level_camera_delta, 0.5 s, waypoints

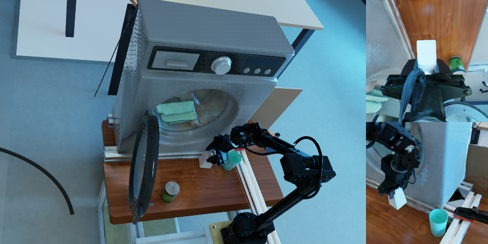R 347 802 539, -40 92 -1, 8 2 -100, 28. Camera 918, 24 75 61, 95 -31 0

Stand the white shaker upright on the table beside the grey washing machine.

R502542500498501500472
